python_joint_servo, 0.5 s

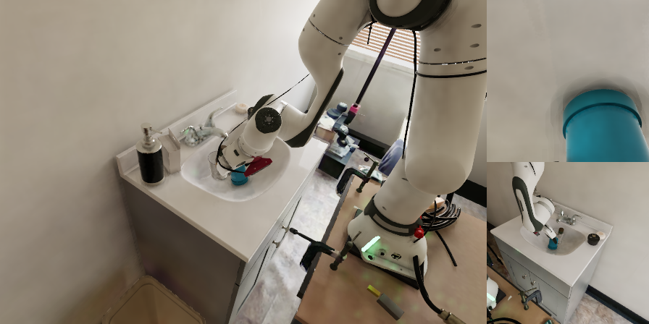R joints -7 23 4 -138 -100 163 -20, 481 -8 -11, 32 -28 -91, 36 92 -15, 74. Camera 177 622 642, 31 -68 -66, -85 -51 13
arm.servo_j([-0.116, 0.410, 0.064, -2.416, -1.747, 2.837, -0.355])
arm.gripper.move(0.074)

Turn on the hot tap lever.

arm.servo_j([-0.123, -0.012, 0.128, -2.662, -1.021, 2.877, -1.207])
arm.gripper.move(0.051)
